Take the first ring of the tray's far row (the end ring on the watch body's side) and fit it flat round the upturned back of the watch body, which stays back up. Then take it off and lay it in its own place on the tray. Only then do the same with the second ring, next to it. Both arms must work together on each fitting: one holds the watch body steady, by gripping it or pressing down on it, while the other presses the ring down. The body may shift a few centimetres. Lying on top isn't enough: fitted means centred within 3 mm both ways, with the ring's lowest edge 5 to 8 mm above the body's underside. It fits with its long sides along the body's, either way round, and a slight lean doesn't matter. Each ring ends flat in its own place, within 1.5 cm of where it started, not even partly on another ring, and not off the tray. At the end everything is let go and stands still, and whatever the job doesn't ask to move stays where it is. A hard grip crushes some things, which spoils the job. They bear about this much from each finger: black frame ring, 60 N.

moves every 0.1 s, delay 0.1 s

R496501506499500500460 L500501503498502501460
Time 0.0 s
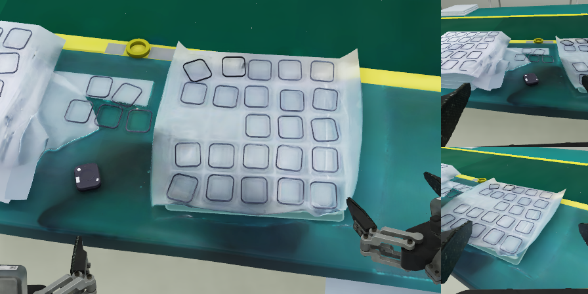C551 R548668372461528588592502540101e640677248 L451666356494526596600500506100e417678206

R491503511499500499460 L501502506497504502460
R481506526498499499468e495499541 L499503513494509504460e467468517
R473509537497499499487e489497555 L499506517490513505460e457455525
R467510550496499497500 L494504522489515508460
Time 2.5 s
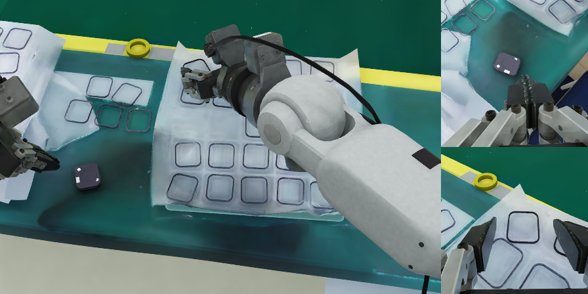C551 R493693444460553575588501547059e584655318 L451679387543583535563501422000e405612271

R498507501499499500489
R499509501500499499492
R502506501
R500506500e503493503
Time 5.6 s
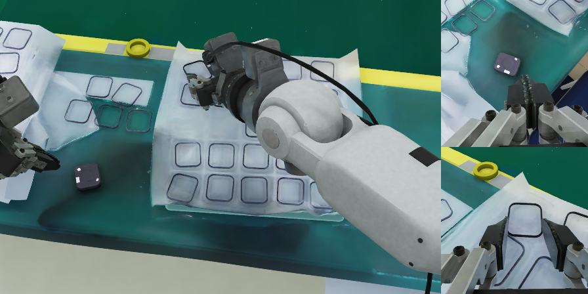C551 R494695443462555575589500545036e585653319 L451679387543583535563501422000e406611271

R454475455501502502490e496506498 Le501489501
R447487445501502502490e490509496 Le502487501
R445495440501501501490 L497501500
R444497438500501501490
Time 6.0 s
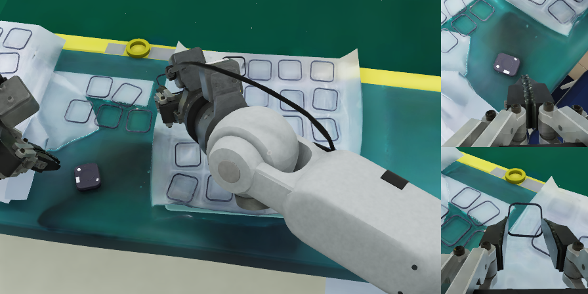C551 R479690424467554577592500540036e581657317 L451678387542583535563501422000e406609272

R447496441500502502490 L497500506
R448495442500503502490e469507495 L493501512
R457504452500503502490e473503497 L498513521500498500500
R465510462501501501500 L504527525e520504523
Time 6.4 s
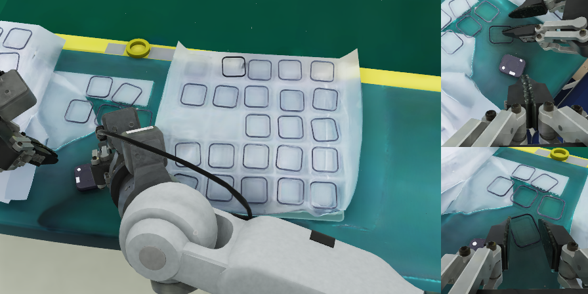C551 R461691401470554579594501535026e572662314 L449679392542583536563501423000e409610275

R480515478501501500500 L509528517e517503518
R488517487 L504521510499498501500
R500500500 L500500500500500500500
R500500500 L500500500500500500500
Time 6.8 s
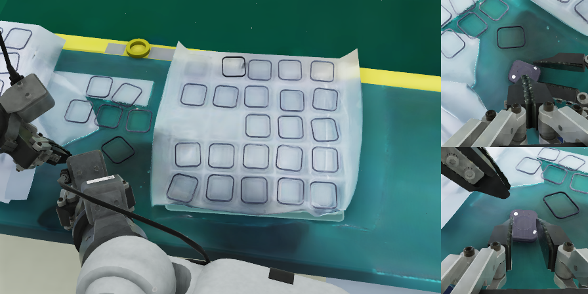C551 R456697395471554579594500534026e566664312 L453688396542584535564500423000e413611280

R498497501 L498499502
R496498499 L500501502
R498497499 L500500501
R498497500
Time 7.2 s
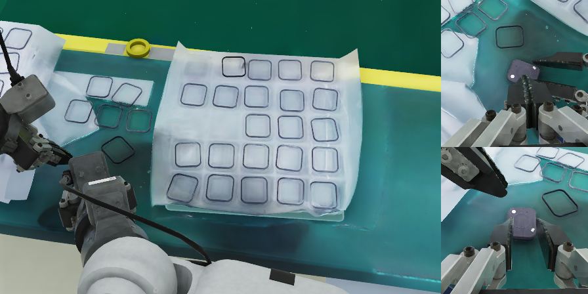C551 R457697395471554579594501534026e567664312 L452688396542583536564500423000e413611280

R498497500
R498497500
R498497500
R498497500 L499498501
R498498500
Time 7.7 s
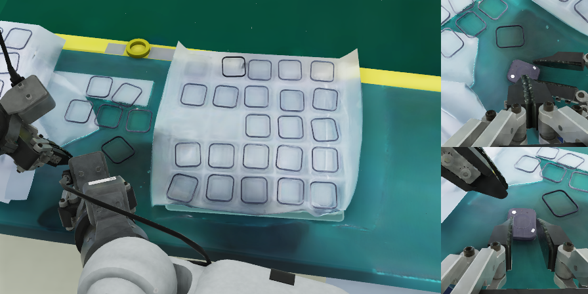C551 R456696395471554579594501534026e567664312 L452688396542583536564501423000e413611281

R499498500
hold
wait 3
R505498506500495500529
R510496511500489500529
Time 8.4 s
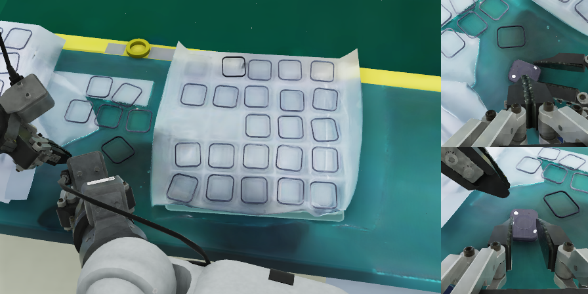C551 R455696395468553578593502537033e571662313 L452687396542583536564501423000e413611281

R525498525500480499521
R529500531500472499505e567464517
R532502531501479499500e552465513
R524504523501487499500
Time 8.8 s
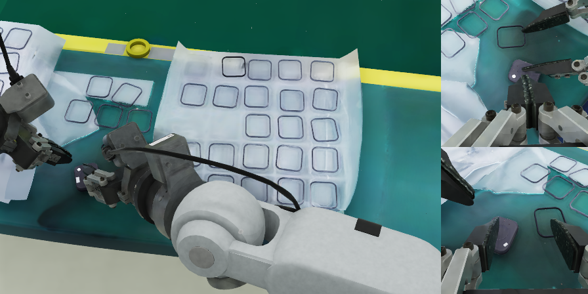C551 R465695406445553564577502564054e587655318 L452687396542583536564501423000e413611281

R508506507500493499500
R508504506
hold
hold
